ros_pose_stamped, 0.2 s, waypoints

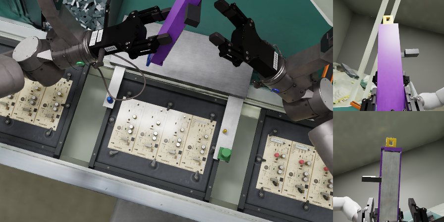R 421 47 284, 12 79 60, 94 9 -32, 65. L 400 133 265, 31 -86 40, -92 -17 34, 50. Camera 141 45 854, 20 8 -98, 27 -96 -2
right_pose: {position: {x: 0.4211, y: 0.0470, z: 0.2844}, orientation: {x: -0.393, y: -0.217, z: -0.546, w: 0.707}}
right_gripper: {position: 0.0651}
left_pose: {position: {x: 0.3997, y: 0.1332, z: 0.2647}, orientation: {x: 0.500, y: -0.225, z: 0.579, w: 0.604}}
left_gripper: {position: 0.0501}

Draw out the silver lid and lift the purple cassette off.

right_pose: {position: {x: 0.4138, y: 0.0257, z: 0.2740}, orientation: {x: -0.427, y: -0.284, z: -0.550, w: 0.660}}
right_gripper: {position: 0.0580}
left_pose: {position: {x: 0.3884, y: 0.1414, z: 0.2357}, orientation: {x: 0.538, y: -0.284, z: 0.551, w: 0.571}}
left_gripper: {position: 0.0090}
